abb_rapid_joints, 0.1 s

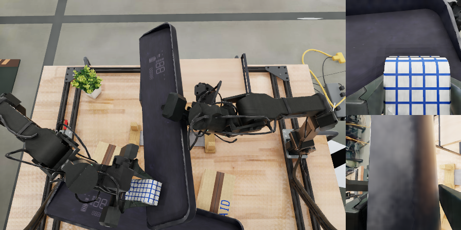R joints 13 105 119 -56 35 96, 0 19 357, 45 71 -54, 4 -62 -78, 53. L joints -37 87 93 -38 -20 -16, -213 77 353, -20 -85 -49, -98 20 4, 54. Camera -305 13 1015, 41 0 -91, 0 -100 0
T_ROB_R: MoveAbsJ [13.1,105.4,118.8,-55.9,35.0,96.4], vmax, fine, tool0;
T_ROB_R: g_MoveTo 53.3;
T_ROB_L: MoveAbsJ [-36.8,86.6,92.8,-38.4,-19.8,-15.5], vmax, fine, tool0;
T_ROB_L: g_MoveTo 54.0;

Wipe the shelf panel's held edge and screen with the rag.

T_ROB_R: g_MoveTo 40.1;
T_ROB_L: MoveAbsJ [-40.1,90.4,96.6,-39.2,-22.5,-16.8], vmax, fine, tool0;
T_ROB_L: g_MoveTo 40.3;
